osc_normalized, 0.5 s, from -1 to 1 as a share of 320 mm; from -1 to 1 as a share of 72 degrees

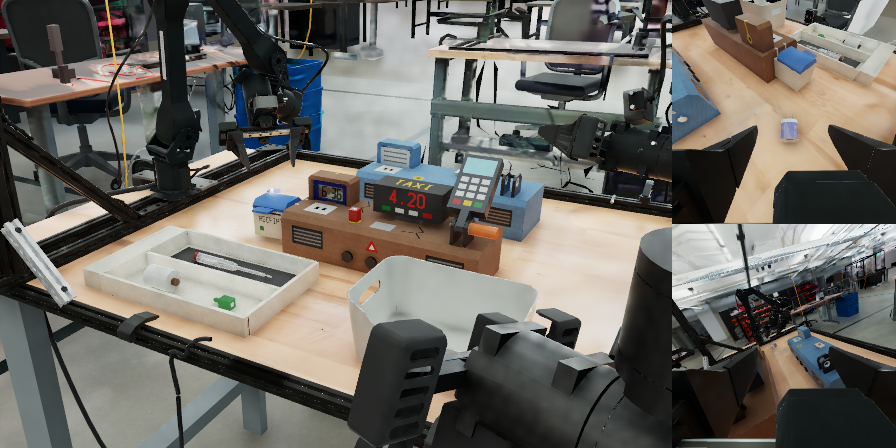R 71 -228 197, 32 95 0, 90 -31 -32, 80. L 97 297 78, -55 -53 -65, -70 72 0, 79. Camera -844 -372 426, 81 45 -38, 49 -87 -1

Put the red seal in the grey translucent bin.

[0.000, 0.000, 0.000, 0.000, 0.000, 0.000, -1.00, 0.003, -0.001, 0.084, 0.000, 0.000, 0.000, -0.99]
